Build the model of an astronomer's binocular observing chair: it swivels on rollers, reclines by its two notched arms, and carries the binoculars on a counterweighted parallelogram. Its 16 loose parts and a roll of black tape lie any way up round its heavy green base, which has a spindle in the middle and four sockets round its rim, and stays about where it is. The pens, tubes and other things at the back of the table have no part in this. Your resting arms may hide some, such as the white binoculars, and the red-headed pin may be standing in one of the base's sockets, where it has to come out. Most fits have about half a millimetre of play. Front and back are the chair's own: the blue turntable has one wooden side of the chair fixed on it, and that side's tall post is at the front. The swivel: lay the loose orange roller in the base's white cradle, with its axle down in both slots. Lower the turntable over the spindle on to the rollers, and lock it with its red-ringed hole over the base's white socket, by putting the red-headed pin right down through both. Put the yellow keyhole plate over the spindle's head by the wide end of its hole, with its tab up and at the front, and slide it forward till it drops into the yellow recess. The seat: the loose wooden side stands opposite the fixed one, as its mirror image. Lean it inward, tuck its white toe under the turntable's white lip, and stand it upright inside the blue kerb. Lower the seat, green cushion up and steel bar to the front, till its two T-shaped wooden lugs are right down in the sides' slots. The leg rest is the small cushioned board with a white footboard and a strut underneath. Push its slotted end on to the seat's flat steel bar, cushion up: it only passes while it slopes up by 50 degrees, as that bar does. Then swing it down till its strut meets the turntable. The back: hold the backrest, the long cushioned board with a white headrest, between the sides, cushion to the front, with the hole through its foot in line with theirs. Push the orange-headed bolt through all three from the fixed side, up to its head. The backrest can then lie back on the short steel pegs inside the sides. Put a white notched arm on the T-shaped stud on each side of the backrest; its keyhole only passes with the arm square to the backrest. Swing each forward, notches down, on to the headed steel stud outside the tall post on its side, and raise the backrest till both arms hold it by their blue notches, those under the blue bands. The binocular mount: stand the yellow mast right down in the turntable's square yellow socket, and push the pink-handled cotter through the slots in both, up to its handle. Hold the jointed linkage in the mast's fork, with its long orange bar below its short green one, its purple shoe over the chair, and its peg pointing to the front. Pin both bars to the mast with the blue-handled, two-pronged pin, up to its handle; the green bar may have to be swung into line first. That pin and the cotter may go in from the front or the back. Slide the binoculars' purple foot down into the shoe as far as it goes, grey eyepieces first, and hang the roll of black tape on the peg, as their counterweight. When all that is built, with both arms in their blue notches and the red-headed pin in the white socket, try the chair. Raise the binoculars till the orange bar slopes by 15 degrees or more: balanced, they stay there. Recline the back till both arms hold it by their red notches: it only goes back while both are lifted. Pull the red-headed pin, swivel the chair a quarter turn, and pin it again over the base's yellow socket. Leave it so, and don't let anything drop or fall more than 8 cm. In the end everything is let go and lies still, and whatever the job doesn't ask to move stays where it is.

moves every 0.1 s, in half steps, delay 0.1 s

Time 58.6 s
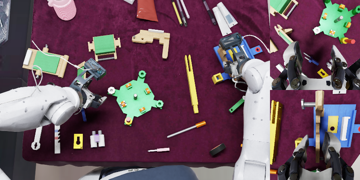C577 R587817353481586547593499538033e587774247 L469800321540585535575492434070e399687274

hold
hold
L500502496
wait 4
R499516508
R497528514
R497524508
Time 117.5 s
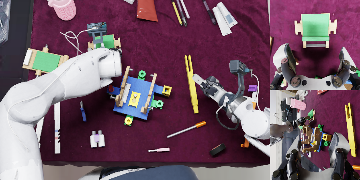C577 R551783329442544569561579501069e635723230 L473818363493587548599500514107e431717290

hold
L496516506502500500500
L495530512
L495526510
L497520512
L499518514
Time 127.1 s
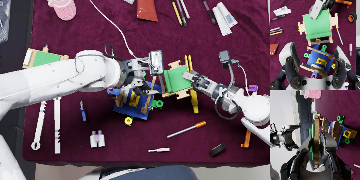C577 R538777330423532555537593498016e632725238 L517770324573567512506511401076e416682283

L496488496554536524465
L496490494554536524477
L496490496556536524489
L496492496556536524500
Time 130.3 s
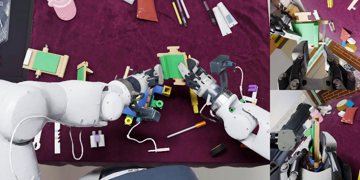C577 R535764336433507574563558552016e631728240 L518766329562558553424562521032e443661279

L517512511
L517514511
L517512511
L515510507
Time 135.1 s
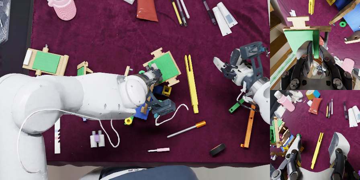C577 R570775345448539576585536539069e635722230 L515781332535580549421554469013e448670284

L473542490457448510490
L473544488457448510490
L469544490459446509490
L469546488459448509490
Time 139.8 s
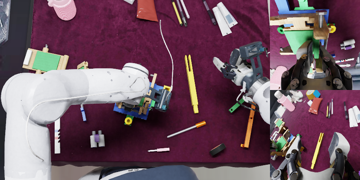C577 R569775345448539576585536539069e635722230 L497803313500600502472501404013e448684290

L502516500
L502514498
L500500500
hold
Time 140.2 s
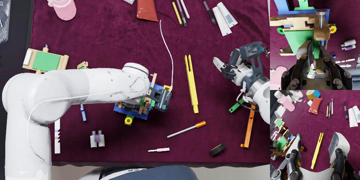C577 R569775345448539576585536539069e635722230 L497804313500600502471501404013e448684290

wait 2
L504502500
L506502498498498500490
L506502498
L506504496
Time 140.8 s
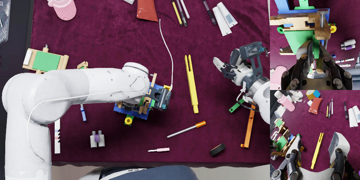C577 R569775345448539576585536539069e635722230 L497804313499600501472501404013e448684290

L506504496
L506504496
L506504496
L504504498
L500500500
L500500500
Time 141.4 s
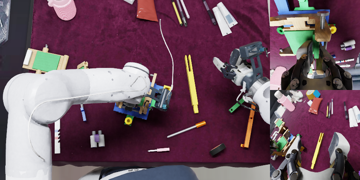C577 R569775345448539576585536539069e635722230 L498804313499600501472501404013e449684290

hold
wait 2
L500502502
L500502500
L500504498
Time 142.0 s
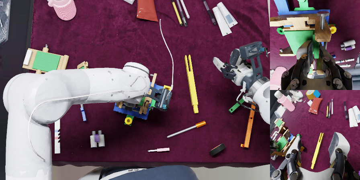C577 R569775345448539576585536539069e635722230 L498804313499600501472501404013e449685290

L500506498
L500508498
L500510500
L500514502
L500514502
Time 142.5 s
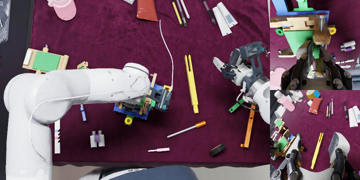C577 R569775345448539576585536539069e635722230 L498805313500600500472500404013e449686290

L500514502
L500514502
L500514502
L500508502
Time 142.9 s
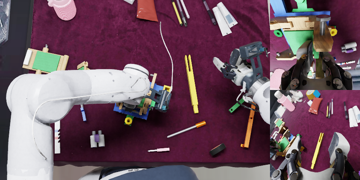C577 R569775345448539576585536539069e635722230 L498808313500600500472500404013e449688291

L500504502
hold
hold
L500500502502500502514
L500500502502500502512
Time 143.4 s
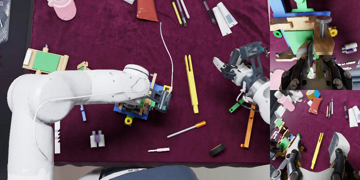C577 R569775345448539576585536539069e635722230 L498809313499600501472500404013e449688291

L500500500500500500510
hold
hold
hold
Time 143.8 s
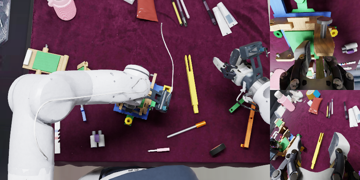C577 R569775345448539576585536539069e635722230 L498809313499600501472501404023e450687290

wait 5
L500472500
L500442500
L497410508502508504500
L489394511503518510500
L470414523506538520512
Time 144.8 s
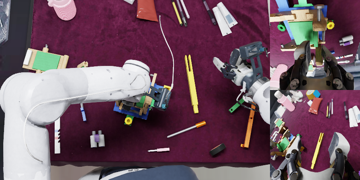C577 R569775345448539576585536539069e635722230 L496797313496600500469499405023e448680288

L452442530508554529512
L442472529509560535508
L442486527507560536500
L442496525505560536500
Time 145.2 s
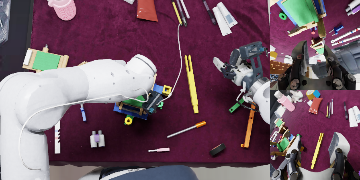C577 R569775345448539576585536539069e635722230 L485786320477597512436494423035e449672285

L442498525505560536500
L442508523505560536500e524492494
L441514521503558536500e531490491
L436524525505560540500
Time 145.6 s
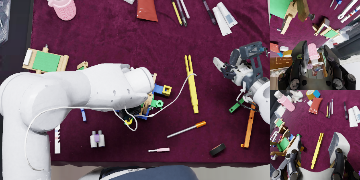C577 R569775345448539576585536539069e635722230 L472786327461586533411474462035e452673285

L436538525505560538500
L445584510501548532500e555546510
L454614506500538526500e573574512
L457608519502528520500
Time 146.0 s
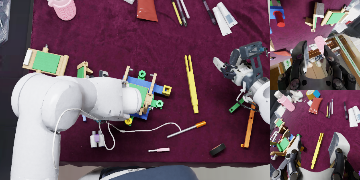C577 R569775345448539576585536539069e635722230 L463796332458576550410457490035e457678286

L458596527501516512500
L477556518500506504500
L492524501
L504504500
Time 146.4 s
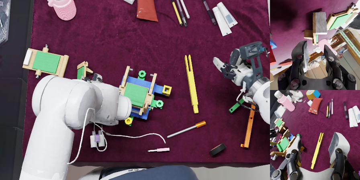C577 R569775345448539576585536539069e635722230 L456811336458572555413451499035e462691289

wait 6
L491512509
L483522517
L483518515
L485516513
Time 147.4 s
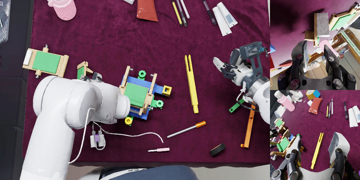C577 R569775345448539576585536539069e635722230 L456813337459573555413451500035e462693289

L500500500
L500500500500500500500
L500502498
hold
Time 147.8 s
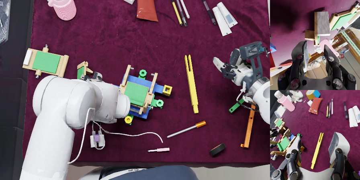C577 R569775345448539576585536539069e635722230 L456813338460573555413451500035e462693289

L502496496
L502496500
L502496500
L513472487498498500465
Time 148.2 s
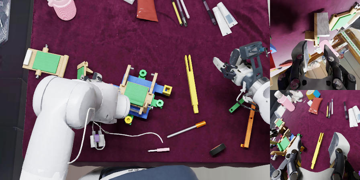C577 R569775345448539576585536539069e635722230 L456813338459573555413451500035e462692289

L524450474494496500465
L524450498472486498478
L514462523452474500500
L510468551444464501535e534514493
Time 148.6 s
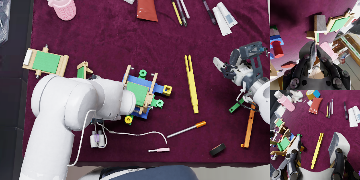C577 R569775345448539576585536539069e635722230 L459807334455582537413451502000e464687288

L509478557436458501535e534576503
L496504550442464503527e517618513
L485524539448468502508e503658512
L484520527468480503500e496622506
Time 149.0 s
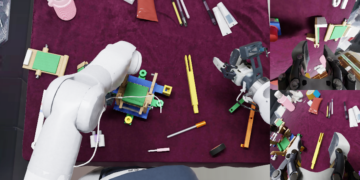C577 R569775345448539576585536539069e635722230 L459807341452588500412452500034e467696288

L489512515486490503500e496570500
L498506506
hold
hold
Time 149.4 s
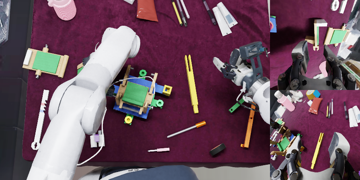C577 R569775345448539576585536539069e635722230 L458809342451587492413451500035e467708289

hold
L488516501
L478530500502500500500
L480528496
L483522493
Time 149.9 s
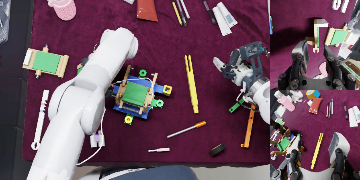C577 R569775345448539576585536539069e635722230 L456812343451587494413451500035e466710289

L486522495
L486522497
L486516499
L490512501e482510503
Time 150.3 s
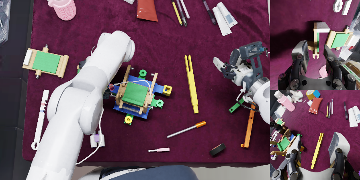C577 R569775345448539576585536539069e635722230 L454816342451587493413451500035e464712289

L490510501e480510504
L498516494
L496514494
L494510498
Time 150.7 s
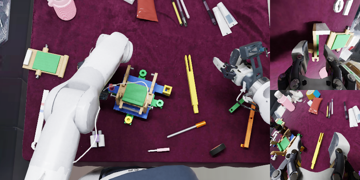C577 R569775345448539576585536539069e635722230 L452818342451587493413450500035e462714289

L494508500
L496504500500500500466
L496502500500500500466
L498500500500500500478
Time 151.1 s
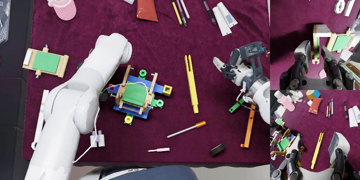C577 R569775345448539576585536539069e635722230 L452820342451587493413451500017e462715289

L498500500500500500489
L498500500500498500489
L498500500500498500489
hold
hold
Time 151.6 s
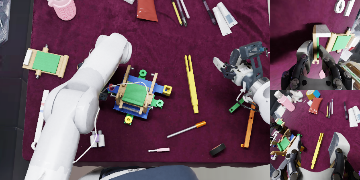C577 R569775345448539576585536539069e635722230 L452820342451587493413451499012e462715289

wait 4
L498472500
L498444498
L481420487495488484490
L463416469490476473490
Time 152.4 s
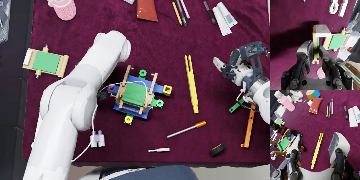C577 R569775345448539576585536539069e635722230 L451813340452587491412452498012e459707290

L442412458487466461490
L448414448482462453490
L468418448486462447490
L496422454489466441490
